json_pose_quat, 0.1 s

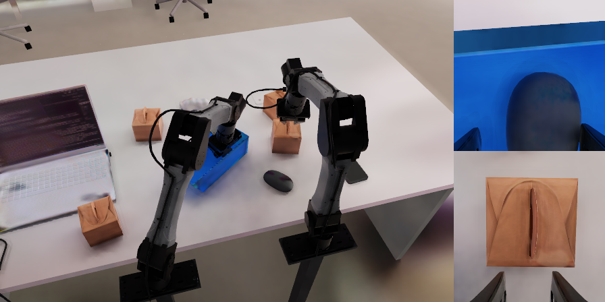R 375 -270 152, 33 -9 -94, -29 -96 -1, 33. L 415 -47 34, 27 3 -96, 53 -84 12, 65. Camera -430 149 938, 67 -17 -73, -25 -97 -1
{"right": {"position": [0.375, -0.270, 0.152], "rotation": [0.021, 0.974, -0.146, 0.173], "gripper": 0.033}, "left": {"position": [0.415, -0.047, 0.034], "rotation": [0.023, 0.950, 0.282, 0.136], "gripper": 0.065}}

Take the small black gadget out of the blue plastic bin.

{"right": {"rotation": [0.021, 0.974, -0.147, 0.173], "gripper": 0.032}, "left": {"position": [0.408, -0.036, 0.036], "rotation": [-0.009, 0.952, 0.279, 0.123], "gripper": 0.066}}
